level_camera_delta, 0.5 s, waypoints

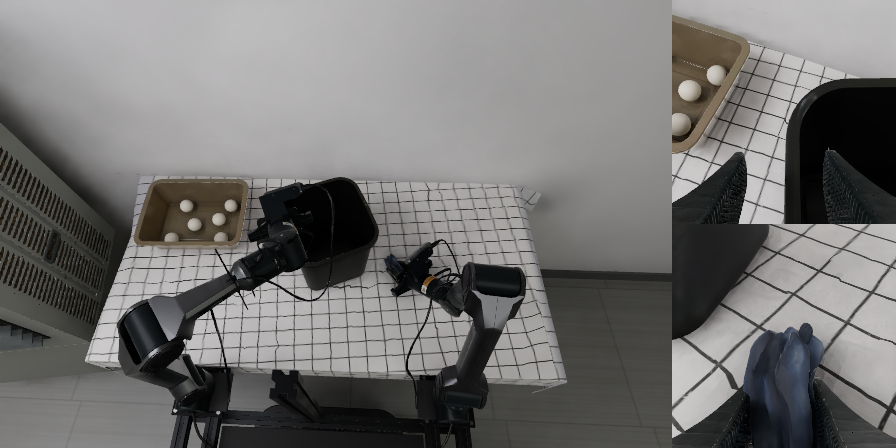R 161 1013 434, -55 56 62, 75 1 66, 27. L -144 766 458, -23 66 71, 94 -4 34, 41. Camera 1026, -1 87 50, 100 1 0

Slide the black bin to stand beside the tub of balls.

R500500500500500500545 L505541501492500498496
